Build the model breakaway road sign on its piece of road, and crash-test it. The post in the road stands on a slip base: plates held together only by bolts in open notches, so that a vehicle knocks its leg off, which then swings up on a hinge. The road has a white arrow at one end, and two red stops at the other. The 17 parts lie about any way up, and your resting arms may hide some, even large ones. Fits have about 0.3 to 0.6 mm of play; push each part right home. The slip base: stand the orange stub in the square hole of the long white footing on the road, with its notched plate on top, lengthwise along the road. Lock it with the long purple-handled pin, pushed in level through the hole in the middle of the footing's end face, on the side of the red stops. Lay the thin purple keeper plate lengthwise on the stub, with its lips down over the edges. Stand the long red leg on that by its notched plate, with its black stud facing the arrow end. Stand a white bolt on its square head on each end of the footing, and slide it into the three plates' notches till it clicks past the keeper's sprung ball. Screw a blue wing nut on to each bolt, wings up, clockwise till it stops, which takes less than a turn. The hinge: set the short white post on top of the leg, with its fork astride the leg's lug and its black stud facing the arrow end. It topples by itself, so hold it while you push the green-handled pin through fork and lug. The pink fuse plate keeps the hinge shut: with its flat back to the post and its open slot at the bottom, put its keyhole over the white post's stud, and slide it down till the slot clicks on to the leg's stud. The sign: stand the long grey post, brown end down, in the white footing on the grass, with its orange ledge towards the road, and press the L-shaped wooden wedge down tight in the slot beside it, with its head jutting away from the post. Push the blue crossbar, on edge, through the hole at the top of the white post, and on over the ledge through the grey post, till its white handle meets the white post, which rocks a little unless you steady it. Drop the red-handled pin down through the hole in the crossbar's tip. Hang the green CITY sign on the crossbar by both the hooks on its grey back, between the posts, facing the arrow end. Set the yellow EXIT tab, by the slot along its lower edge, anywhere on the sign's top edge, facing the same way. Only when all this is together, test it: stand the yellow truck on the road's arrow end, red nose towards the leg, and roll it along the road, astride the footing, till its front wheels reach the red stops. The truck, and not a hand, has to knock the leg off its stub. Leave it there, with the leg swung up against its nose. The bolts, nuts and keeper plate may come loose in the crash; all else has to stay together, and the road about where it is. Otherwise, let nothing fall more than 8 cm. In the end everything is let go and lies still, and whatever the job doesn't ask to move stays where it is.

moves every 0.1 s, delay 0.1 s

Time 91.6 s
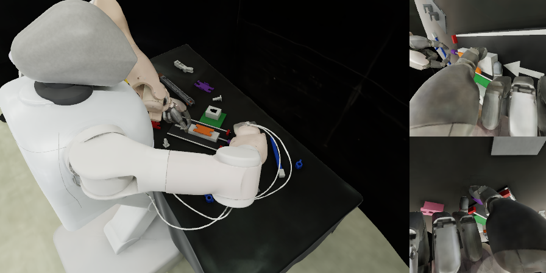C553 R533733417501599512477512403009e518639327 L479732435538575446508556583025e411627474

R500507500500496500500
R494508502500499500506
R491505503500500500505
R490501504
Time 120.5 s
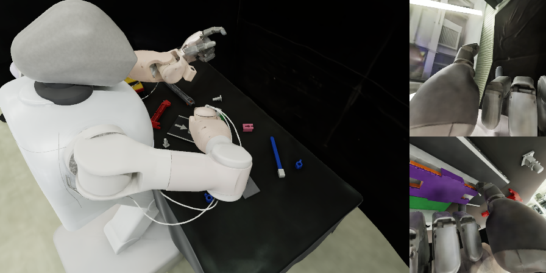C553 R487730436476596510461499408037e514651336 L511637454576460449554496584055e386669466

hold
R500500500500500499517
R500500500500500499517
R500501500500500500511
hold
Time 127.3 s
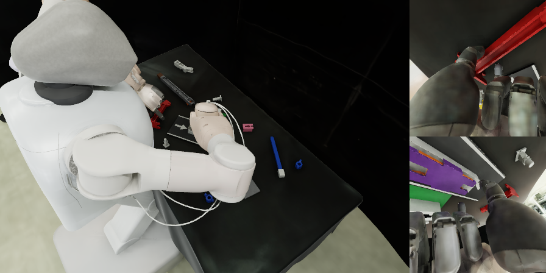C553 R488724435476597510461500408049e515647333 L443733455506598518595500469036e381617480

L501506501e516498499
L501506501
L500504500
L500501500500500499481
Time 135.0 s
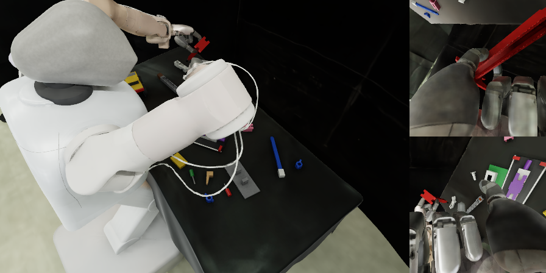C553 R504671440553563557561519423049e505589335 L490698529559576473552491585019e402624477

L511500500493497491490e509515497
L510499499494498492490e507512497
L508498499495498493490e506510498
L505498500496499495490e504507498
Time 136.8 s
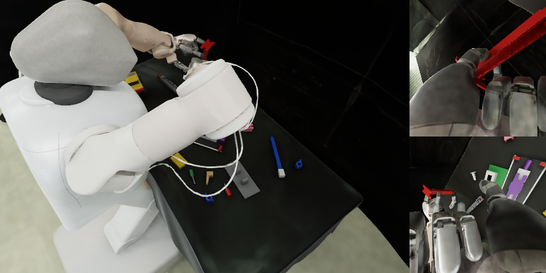C553 R504671440553563557561519423049e505589335 L499700522582542461537514592019e405634476

L507510477474491492490e496508500
L507509476472491491490e496509500
L507509474470490491490e495509500
L506509473468489491490e494509500
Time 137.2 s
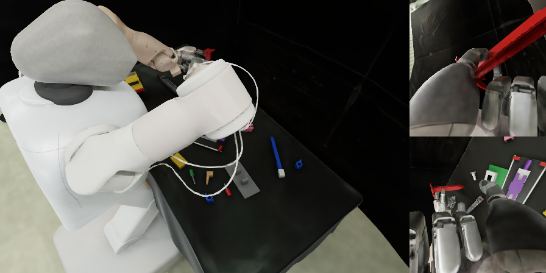C553 R504671440553563557561519423049e505589335 L502704513591514461528546584019e404638476

L506507473466489491490e494510500
L506506471465489491490e494510500
L505505471464489491490e494510500
L504505470463490491490e493510499
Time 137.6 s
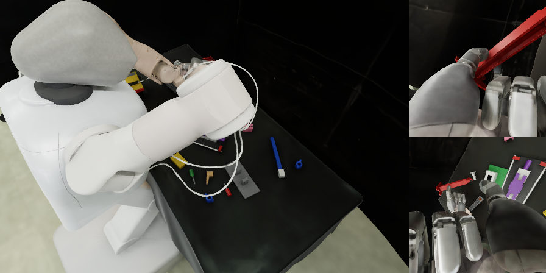C553 R504671440553563557561519423049e505589335 L505707501596484479525579556019e401642476

L503503469463490491490e492511499
L503501468463490491490e492510499
L503499468463490492490e492509499
L502498468463491493490e492509499
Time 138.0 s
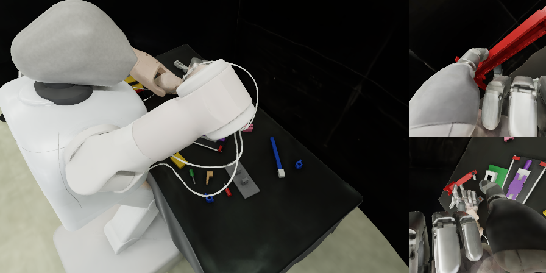C553 R504671440553563557561519423049e505589335 L506708488594467509532594510019e398646476

L501495468463492493490e491509499
L500494468464492493490e491508499
L500492468466493493490e492508499
L500490468467493494490e492508499
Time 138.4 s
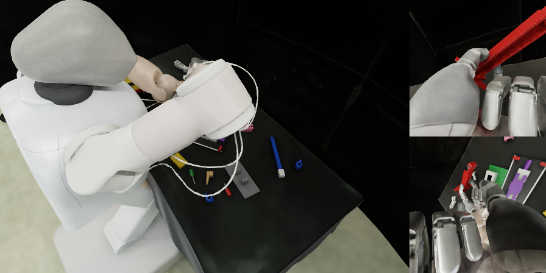C553 R504671440553563557561519423049e505589335 L507706474587471539544583465019e394650475

L499489470469494495490e492507499
L498487470471495495490e492506499
L497486471473496496490e492506499
L497486473474496497490e492505499
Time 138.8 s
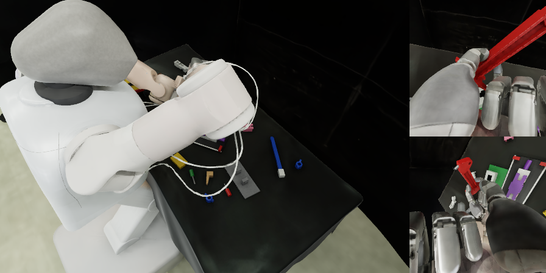C553 R504671440553563557561519423049e505589335 L506701461581487557554556437019e391653475

L496486476477497497490e493505499
L496486477479498497490e493504499
L496487479481498498490e495503499
L496488481484498498490e496503499
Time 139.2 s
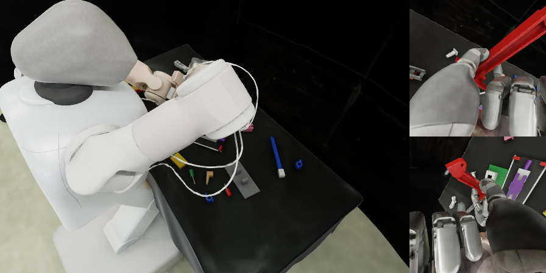C553 R504671440553563557561519423049e505589335 L504696452578505563559530425019e388655474

L497489484487499499490e496503499
L497491488490500499490e497502499
L498493491493500499490e498501500
L499495494496500499490e499501500
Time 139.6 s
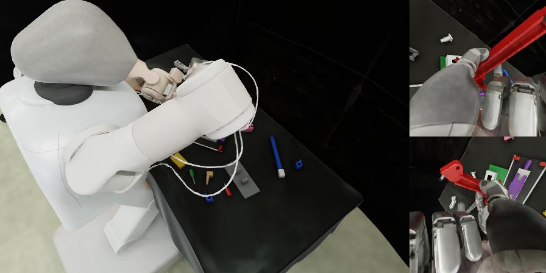C553 R504671440553563557561519423049e505589335 L503692446577515563561515422019e386656474

L500497496e500500500
L500498498
L500498499
L500498498
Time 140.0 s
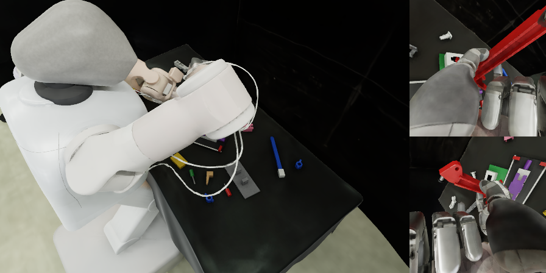C553 R504671440553563557561519423049e505589335 L503691445576516562561513422019e386656474

L500498498
hold
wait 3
R500500500500500500487
R500500500500500500487
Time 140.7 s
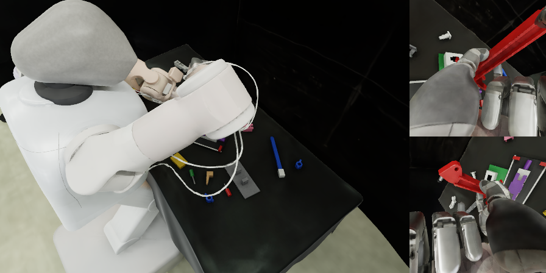C553 R504671440553563557561519423047e505589335 L503691445577516562561513422019e386656474

R500500500500500500495
hold
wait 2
R502503503
R504506505
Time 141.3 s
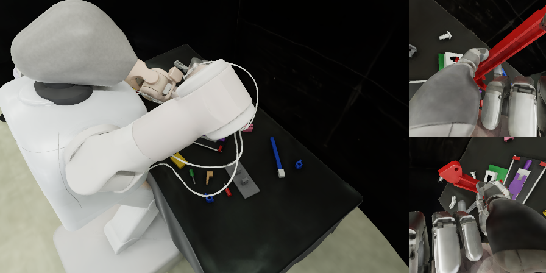C553 R504671441553563557561519423038e505589335 L503691445577516562561513422019e386656474

R504507506
R504506505499500500500e493494514
R504505504e490491515
R503503505
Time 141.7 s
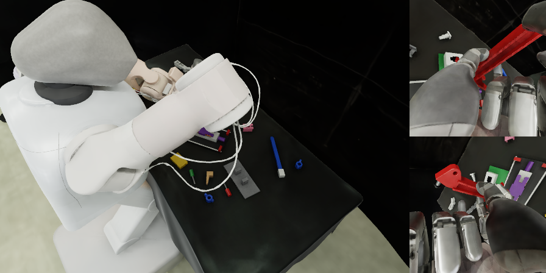C553 R506674443552564556561518423038e504589339 L503691445577516562561513422019e386656474

R503503504
R503503503
R502503503e494496509
R502503503e492494511
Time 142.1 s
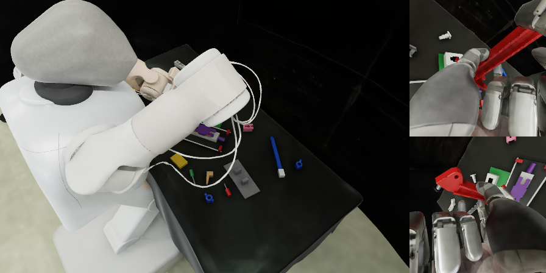C553 R507675444553564556561518423038e503589342 L503691445577516562561513422019e386656474

R502502503
R502502502
R502503502
R502503502499500501500
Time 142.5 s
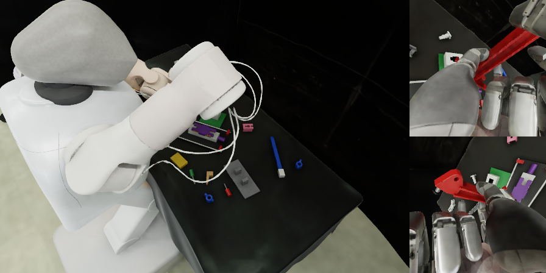C553 R508676445553564556561518423038e501588345 L503691445577516562561513422019e386656474

R502502502e495497507
R502501502e494496507
R501501502
R502502502
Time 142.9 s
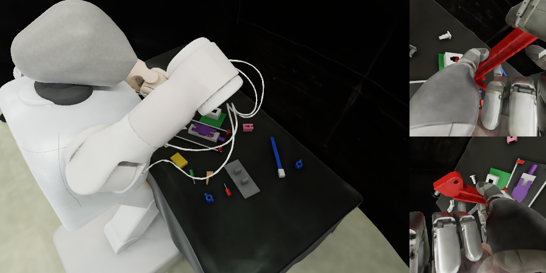C553 R508677446552565556561518423038e500587347 L503691445577516562561513422019e386656474

R502502502
R502502502
R502503502
R502502502
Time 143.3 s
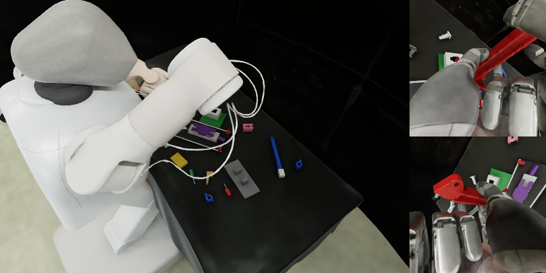C553 R509678447552565556561518422038e501588348 L503691445577516562561513422019e386656474

hold
Re497498503
R500500500500500500483e497498503
R500500500500500500483
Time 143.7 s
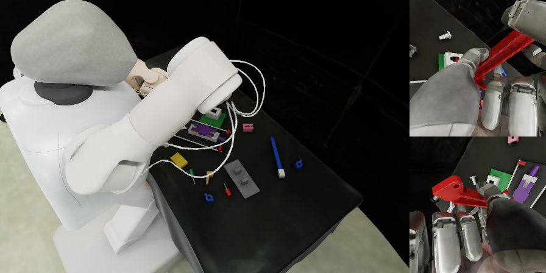C553 R510679447552565556561518423033e500588349 L503691445577516562561513422019e386656474

R500500500500500500494
hold
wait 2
R500500500500500500488
R500500500500500500488
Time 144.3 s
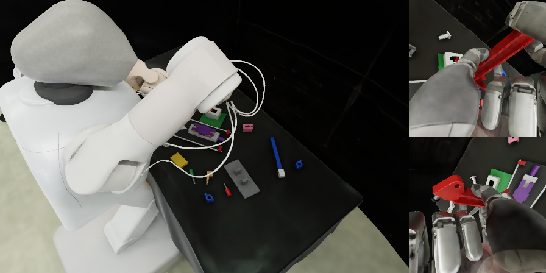C553 R509679447552565556561518423021e500588349 L503691445577516562561513421019e386656474

R500500500500500500490
R500500500500500500490
R500500500500500500490
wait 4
L500501500500500500518
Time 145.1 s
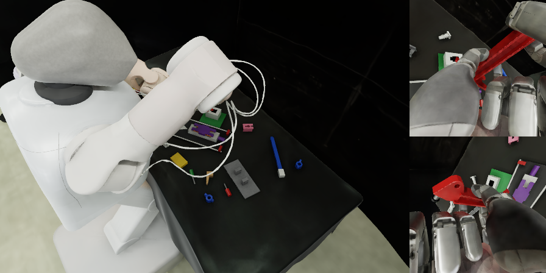C553 R509679447552565556561518423020e500588349 L503691445577516562561513421019e386656474

L500501500500500500518
L500500500500500500512
hold
hold
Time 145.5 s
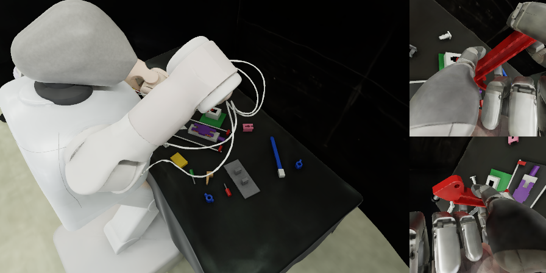C553 R510679447552565556561518423020e500588349 L503691445577516562561513422032e386656474

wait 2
L499500498
L497499497
L495499497
L494499496
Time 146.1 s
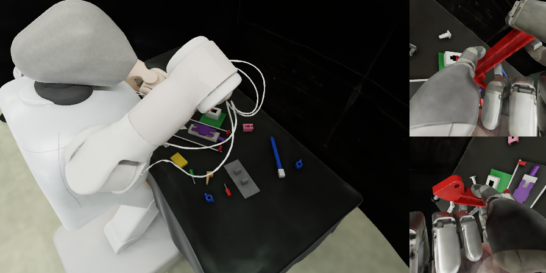C553 R510679447552565556561518423020e500588349 L502691444577516562561513421032e385656474

L495499496
L497500498e496506497
L497500498e496507497
L496500496
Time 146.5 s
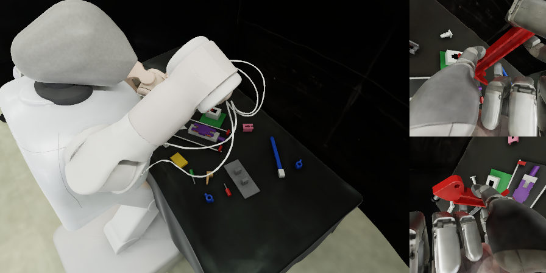C553 R510679447552565556561518423020e500588349 L500690443577516562561513422032e384657473

L496499497
L496499498
L497500498
L497500498
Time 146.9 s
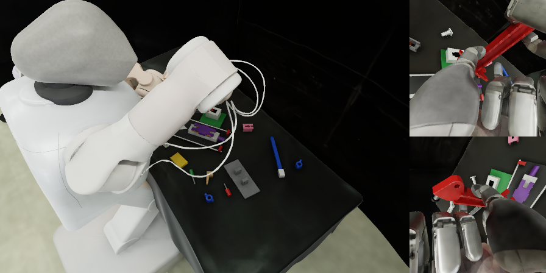C553 R510679447552565556561518423020e500588349 L499690441577516562561513421032e383657473

L497500498
L497500499
L497499499
L497499498
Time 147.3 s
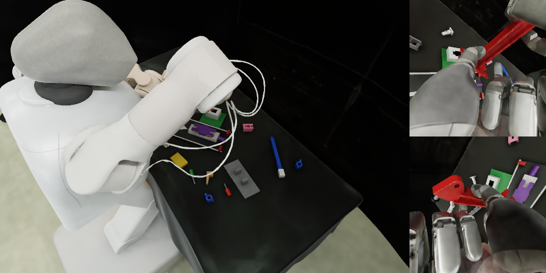C553 R510679447552565556561518423020e500588349 L497690440577516562561513421032e382657473

L497500498
L497500498
L497500498
L497500498
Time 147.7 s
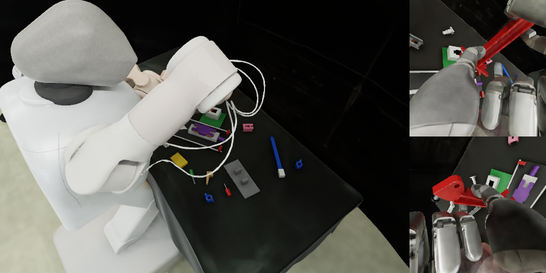C553 R510679447552565556561518423020e500588349 L496690439577516562561513421032e382657473

L498500499
hold
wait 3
L494498497500504498500e489500500
L478494489500513494500e463499498
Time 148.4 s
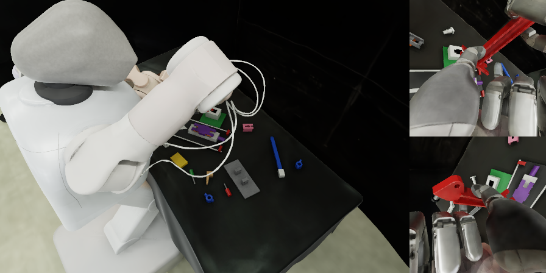C553 R510679447552565556561518423020e500588349 L495689439578516561560512421032e379657473

L464492481500520493500e446494495
L467496483501516496500e456491496
L484500493500507499500e482494498
L497500499
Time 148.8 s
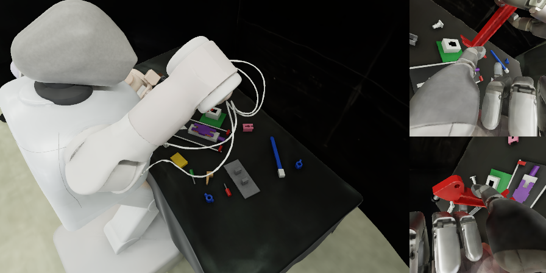C553 R510679447552565556561518423020e500588349 L484687432590509542542509410032e364655472

hold
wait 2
L499517500e499507497
L492558496500504499500e495520488
L478589485499509501500e491529481
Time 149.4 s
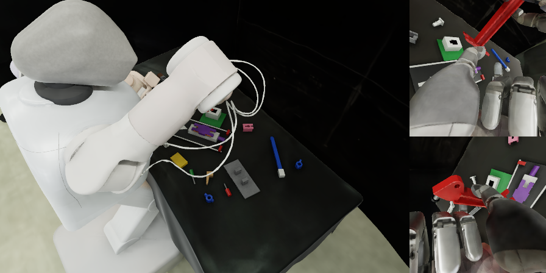C553 R510679447552565556561518423020e500588349 L483694432591508541540509409032e363657471

L473577481498508503500e491523483
L485534489499504502500e496510492
L498505497
hold
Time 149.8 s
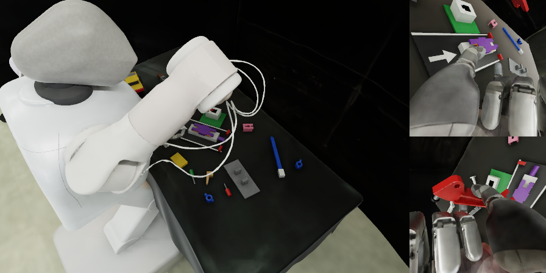C553 R510679447552565556561518423020e500588349 L475717427594511533532508406032e360664465

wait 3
R499501500500501501490e501501500
R495502501501502504490e502503500
R491503502501505509490e504505500
R486504503500507514490e506507499
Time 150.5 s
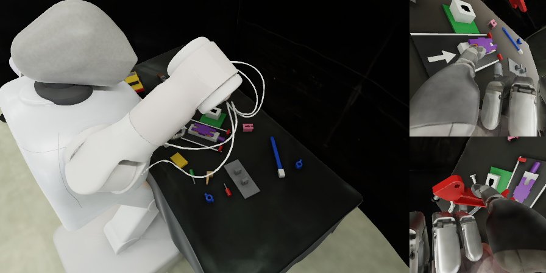C553 R508679447550567555558521421020e501589349 L476717427594511532532508405032e360664465

R482506503500508518490e507509499
R479506504500510521490e508511499
R476505504499511523490e509512498
R474504503499512525490e509513497
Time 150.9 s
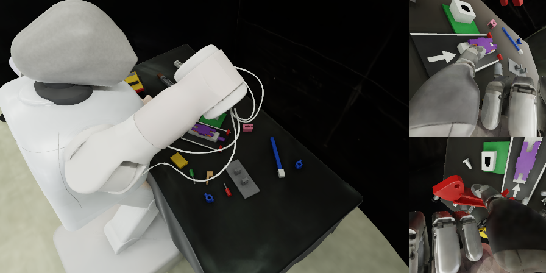C553 R500681449537579549538535414020e504593349 L476717427594511532532508405032e360664465

R472503503499512527490e510514497
R472501503498511528490e510515497
R472498503498511529490e509515496
R472496503498511529490e509515496
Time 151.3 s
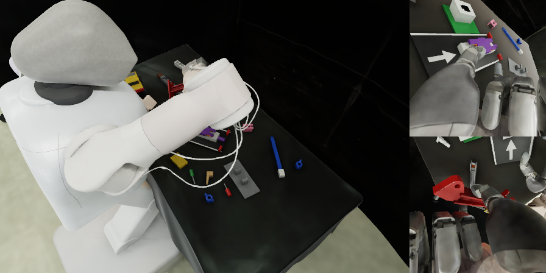C553 R488682451509590542505542409020e508599347 L476717427594511532532508405032e360664465

R474495503497510527490e508515496
R476492503498509525490e507514496
R479492502498508523490e506512496
R483491502498506520490e505510497
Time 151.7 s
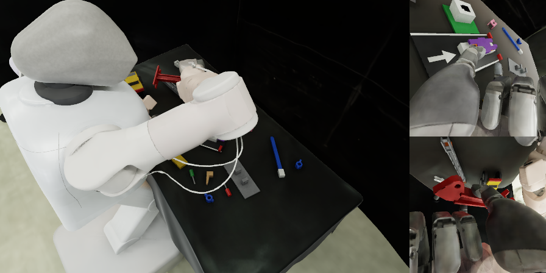C553 R477679452479589540476535409020e511604346 L476717427594511532532508405032e360664465

R487492502498505517490e504508497
R491494502499504512490e503507498
R494497501500502507490e502504499
R498499500e501501499
